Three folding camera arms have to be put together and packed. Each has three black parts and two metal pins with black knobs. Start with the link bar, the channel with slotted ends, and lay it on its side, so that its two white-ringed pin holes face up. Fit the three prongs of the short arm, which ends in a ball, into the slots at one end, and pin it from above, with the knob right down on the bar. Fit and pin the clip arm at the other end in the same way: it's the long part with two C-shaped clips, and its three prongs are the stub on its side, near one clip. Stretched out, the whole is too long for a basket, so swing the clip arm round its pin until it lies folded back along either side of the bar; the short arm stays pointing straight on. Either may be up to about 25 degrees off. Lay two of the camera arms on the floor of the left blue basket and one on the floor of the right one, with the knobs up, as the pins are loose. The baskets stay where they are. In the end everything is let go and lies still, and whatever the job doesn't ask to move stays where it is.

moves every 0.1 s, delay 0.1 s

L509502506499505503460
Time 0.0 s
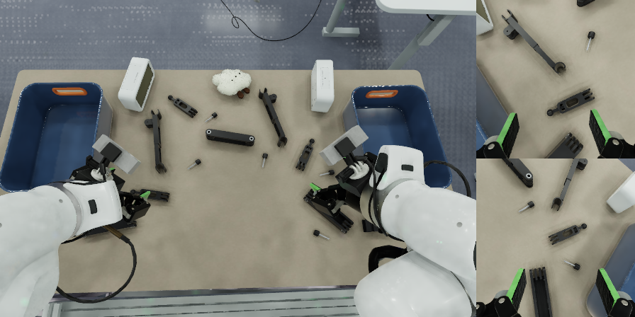C571 R556649296479583552577481561089e607541174 L449655291517587546584512447089e403541172

L518504511497509506460
L538507525494518512460
L550509534492526517466
L559511540490529517476
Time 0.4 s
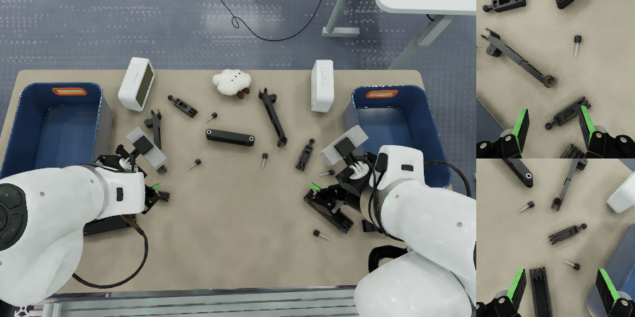C571 R556649296479583552577481561089e607541174 L459657297514591538569519430061e408542182

L558511541489530516486
L557510540488531513500
L556508539488531512500
L534505524493518507500
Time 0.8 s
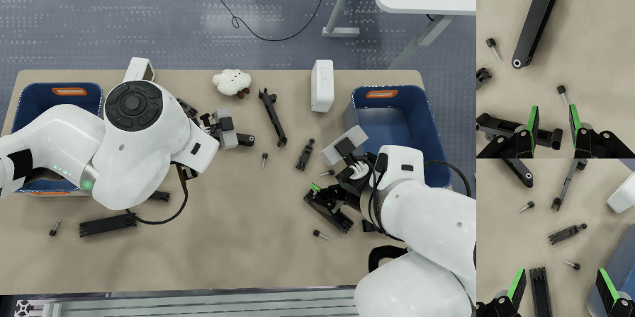C571 R556649296479583552577481561089e607541174 L482663313506598518525516405042e421551208

L531504522493516505500
L518501512495513503500
L532504521492515504500
L523505517495514504500
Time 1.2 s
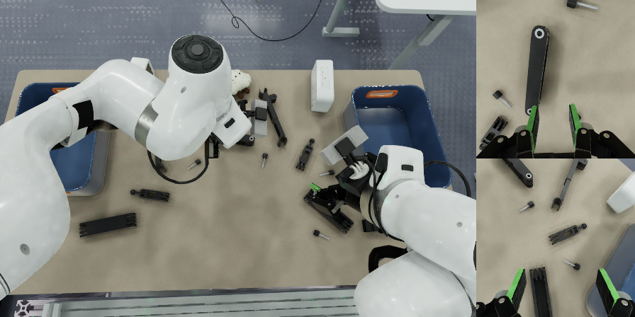C571 R556649296479583552577481561089e607541174 L494665321502600507501507400042e429563223

L522502515495511503500
L516501512496510502500
L510500507497505501500
L504500504
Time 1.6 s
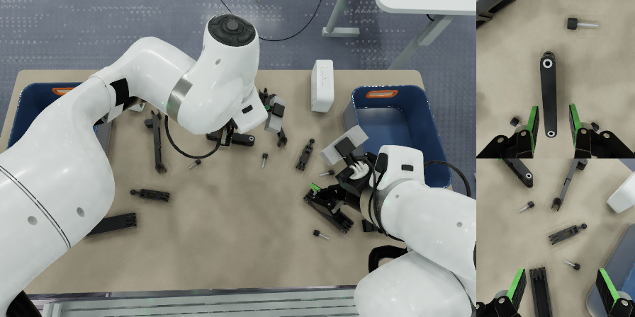C571 R556649296479583552577481561089e607541174 L502667327499600500485500401042e435575231

hold
L499497500
hold
hold
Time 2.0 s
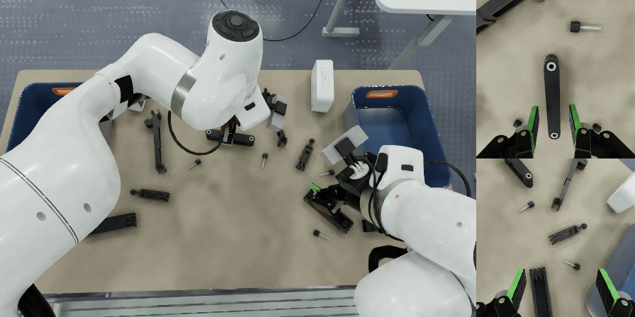C571 R556649296479583552577481561089e607541174 L503666327499600500484499401042e436577233

hold
L500510500500501500500
L501521501
L502523502
L502517503
L500506501500501500460
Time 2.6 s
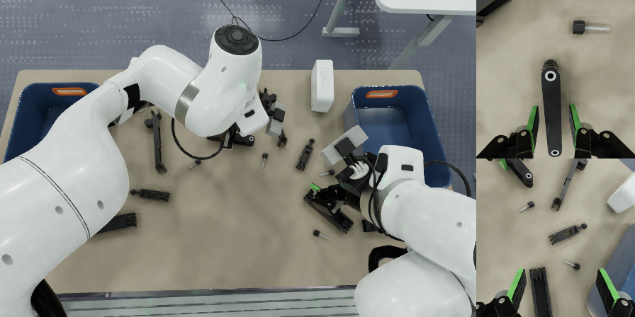C571 R556649296479583552577481561089e607541174 L503674327499600499483499401042e436579234

L500503501500501500460
L500502501500501500460
L501500501501500500470
L503488494501504500479
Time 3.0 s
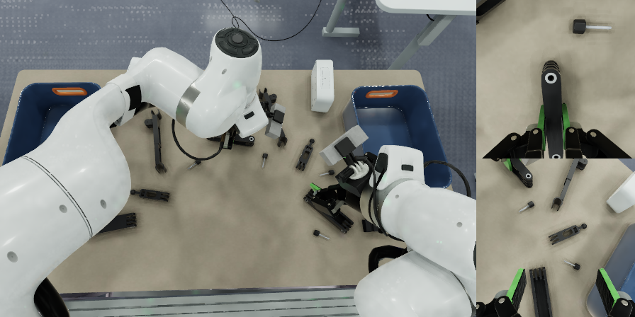C571 R556649296479583552577481561089e607541174 L503675327499600499483499402020e436579234

L505477487500508500479
L513478461500521500479
L519490441499532500490
R510496496497500499460 L523501429500536499490
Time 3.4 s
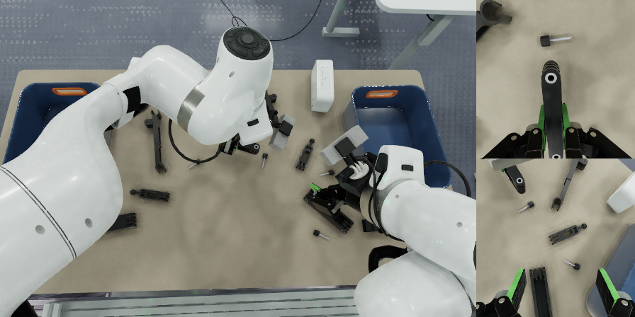C571 R556649296479583552577481561089e607541173 L508668317499600499460499408020e435572229

R519491493494500498460 L521500434500535499490
R532487491486506499460 L518503439500534499490
R536488491479513500468 L519509441500533500490
R523493497485509500478 L511517467500518499490
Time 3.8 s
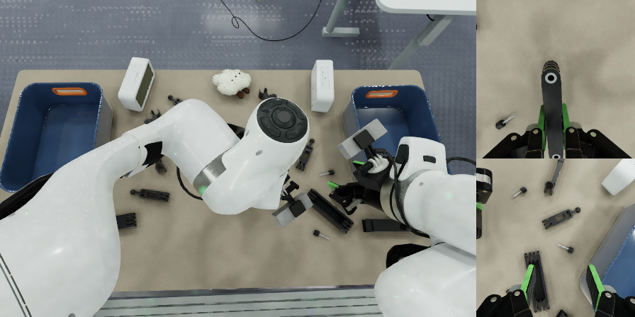C571 R566646294484590541581488558063e610541169 L518669289499600499419498441020e434562218

R505496501496502500487 L502519492500504499490
R495504499 L498512507500500499514
R499503499 L501505502500501500513
L503498498501501500513
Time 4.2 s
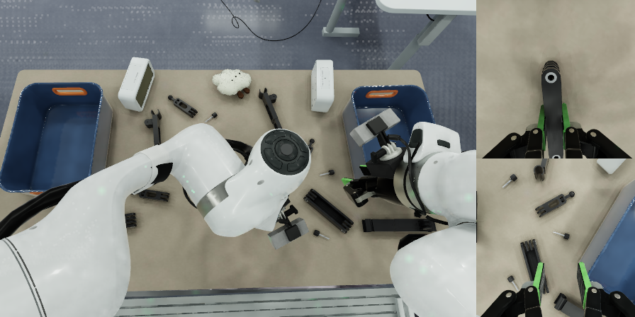C571 R569645293486593534583492555046e611541169 L519675284499600499414499449023e434561217

L500500500500500500507
L499500502
hold
hold
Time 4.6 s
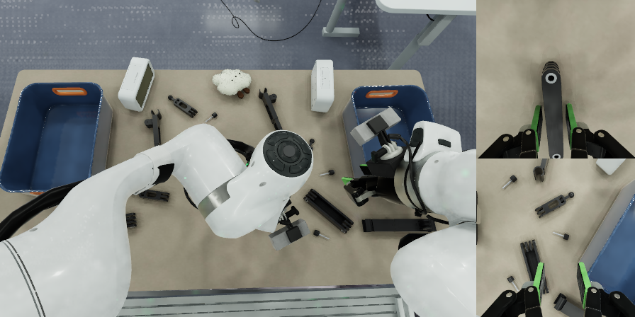C571 R569645293486593534583493555045e611541169 L519675284499600500414499449033e434561217

L501499499
L500497500
L498481500500499500500
L495466500500498500500
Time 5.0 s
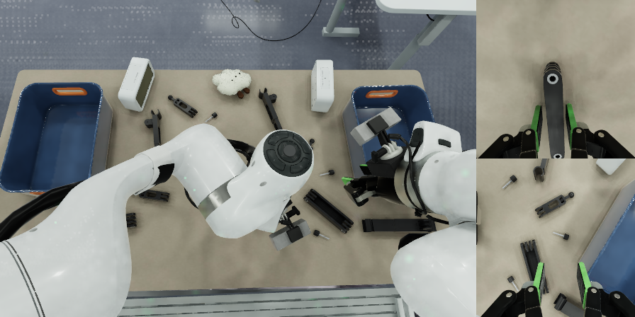C571 R569645293486593534583493555045e611541169 L520674284499600499414499449033e433560216

L474451499500484501500
L456449498500470502500
R491514510491516503500 L443453497501464502500
R481528520483533506500 L444456494501463501500
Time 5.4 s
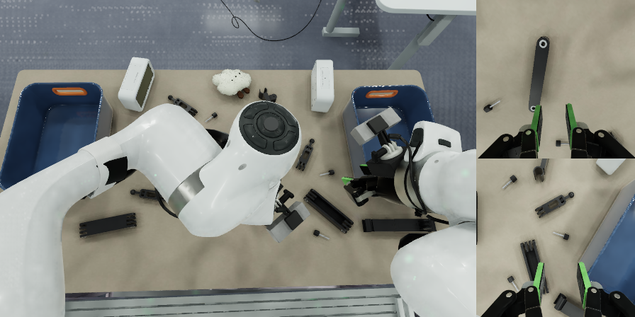C571 R569645293486594533586495551045e609542172 L508654284498600500433499425033e426552206

R472538531480539504500 L440466492501468500500
R471536531482540503500 L435472494500472500500
R474532526483540500500 L433487499500484499500
R473532527484541498500 L435497505500495499500
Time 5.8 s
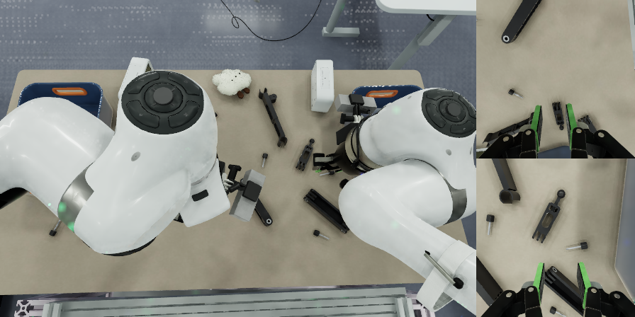C571 R559661303493599511600508494045e600544198 L482640282498600500472499404033e416544190

R478526522488530496500 L454503506
R485517516492520496500 L472502504500498499500
R495503506497510498500 L493500500
L497500500
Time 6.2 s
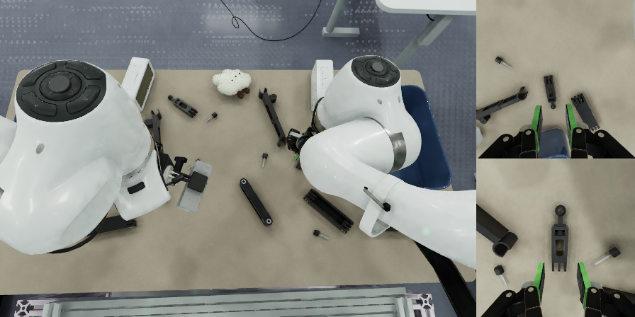C571 R551670311499600497589500455045e594551216 L465640283499600500476499403033e411542183

hold
hold
hold
hold
hold
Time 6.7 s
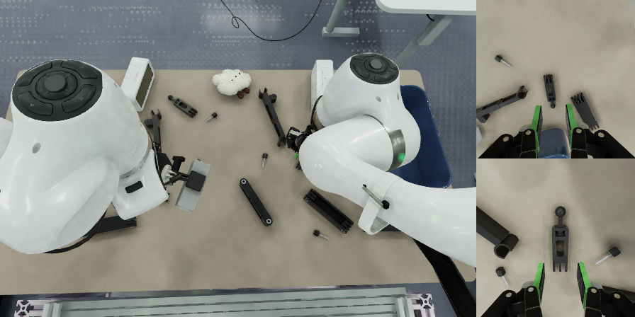C571 R551670311499600497589500455045e594551216 L465640283499600500476500403033e411542183

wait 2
R500509500
R500518501
R499520501
R499514502
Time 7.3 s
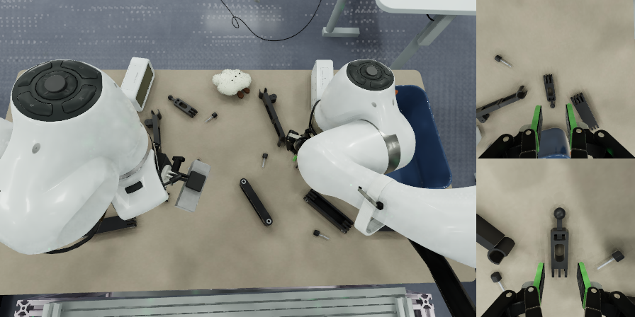C571 R551675311499600497589499455045e593552218 L465640283499600500476500403033e411542183

R499505501500500500460
R500503500500500500460
R500502500500500500460
R500501501500500500467
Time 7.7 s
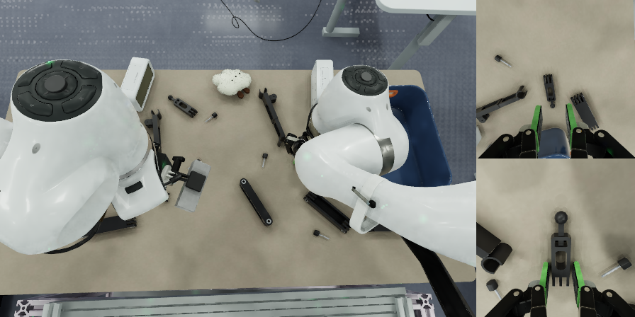C571 R551677311499600497589499455028e593553219 L465640283499600500476500403033e411542183

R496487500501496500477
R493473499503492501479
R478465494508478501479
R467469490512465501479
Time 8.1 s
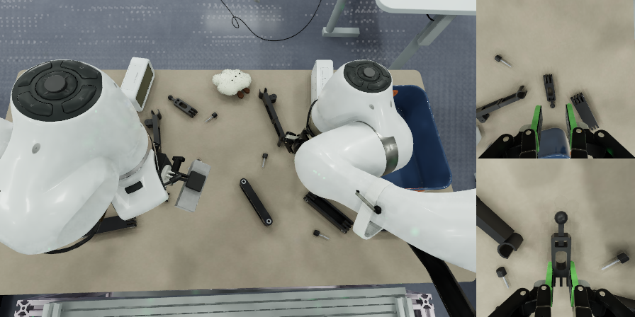C571 R548670311499600501594502465021e593551215 L465640283499600500476500403033e411542183

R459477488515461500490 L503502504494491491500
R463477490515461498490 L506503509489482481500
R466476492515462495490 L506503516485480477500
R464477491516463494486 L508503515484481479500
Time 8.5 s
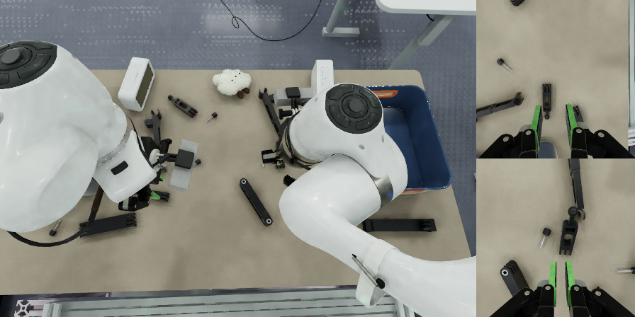C571 R532659307494598520597501523011e593546205 L466641285518598491493492401033e410542186

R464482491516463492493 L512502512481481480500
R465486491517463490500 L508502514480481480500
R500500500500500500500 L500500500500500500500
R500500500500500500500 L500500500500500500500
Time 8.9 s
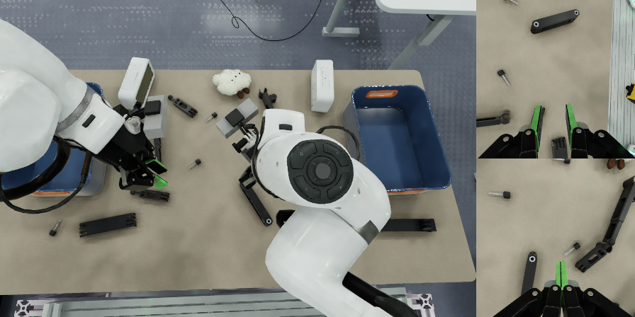C571 R518652303489593536577484562000e593545199 L468642290546586478512469406033e410544196

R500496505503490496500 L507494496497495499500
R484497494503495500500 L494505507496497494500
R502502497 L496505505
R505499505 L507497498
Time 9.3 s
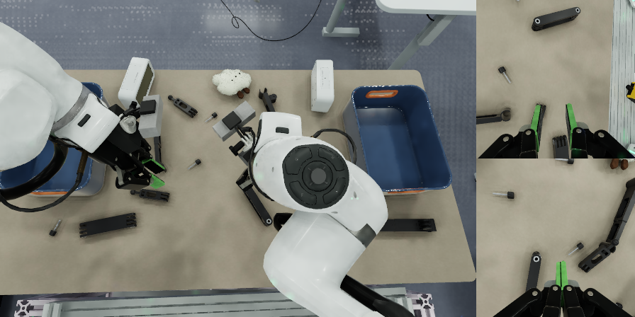C571 R518651303489592537574482565000e593545198 L468642290547585478514468406033e409544197

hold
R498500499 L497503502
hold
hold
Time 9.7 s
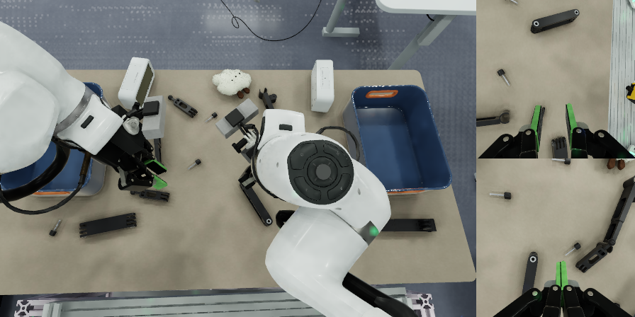C571 R518651303489592537574483565000e593545199 L469642290547585478514468406033e409544196

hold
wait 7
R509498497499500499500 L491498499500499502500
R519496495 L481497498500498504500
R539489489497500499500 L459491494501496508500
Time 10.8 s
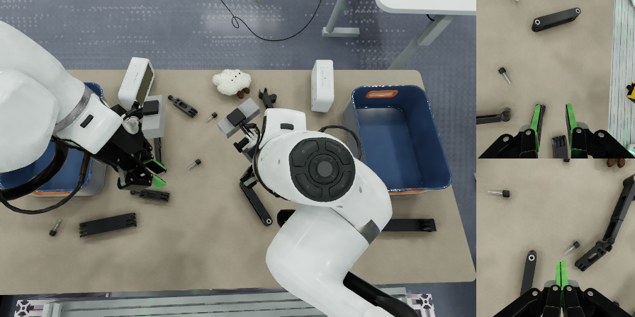C571 R520651303490593536574483565000e594544197 L467641290545586479515469406033e409544195

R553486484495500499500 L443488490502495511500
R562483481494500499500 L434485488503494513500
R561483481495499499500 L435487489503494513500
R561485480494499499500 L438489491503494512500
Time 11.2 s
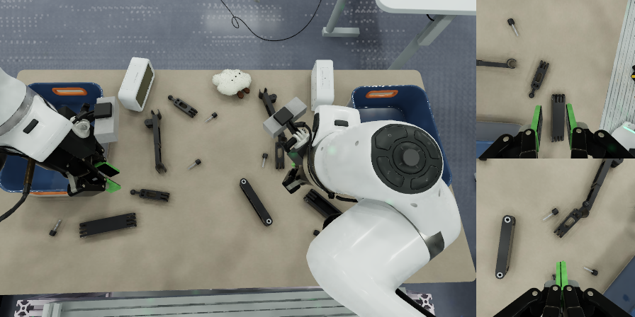C571 R542645298492595529573486566000e601541185 L443636286532593484528475407033e405542184

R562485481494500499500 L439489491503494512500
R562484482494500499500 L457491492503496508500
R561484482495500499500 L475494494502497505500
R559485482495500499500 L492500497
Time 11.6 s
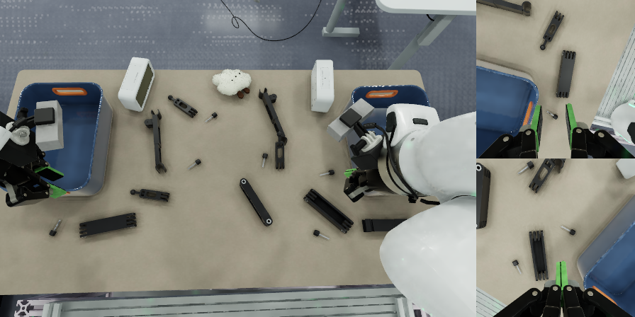C571 R568639291494598521573490568000e608541171 L422632283520598490538483409033e403541174

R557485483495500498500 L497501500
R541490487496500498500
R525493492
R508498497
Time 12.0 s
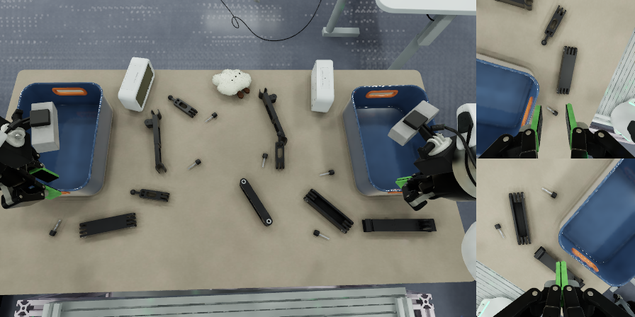C571 R588633286496599515573493568000e612542163 L420632283518598491539484409033e403541173

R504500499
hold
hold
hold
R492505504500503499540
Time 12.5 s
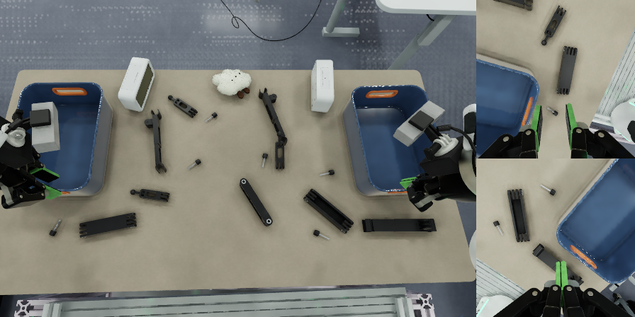C571 R589633285496599515573493568000e612543163 L421632283518598491539484409033e403541173

R484509509500506499540
R466519521500512497540
R455524529499517496534
R445527532501520496525
